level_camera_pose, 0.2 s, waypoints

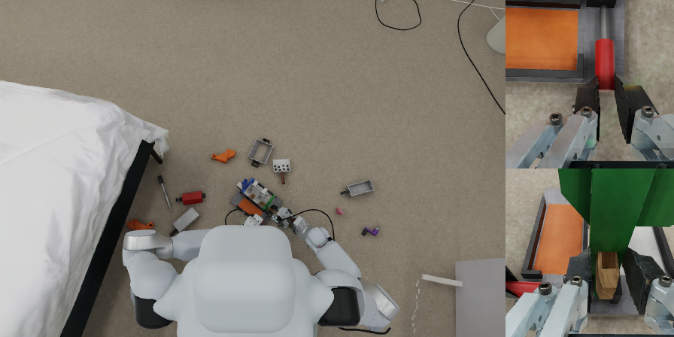R 76 1427 316, -67 49 55, 64 0 77, 26. L 30 1470 243, 34 87 36, 78 -5 -62, 15. Camera 1495, 0 94 34, 100 0 0
R519857329433549555564500577026 L508868311534587536578495438015

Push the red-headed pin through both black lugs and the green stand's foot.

R519857329433549555563501577014 L508867313535586538578496438001
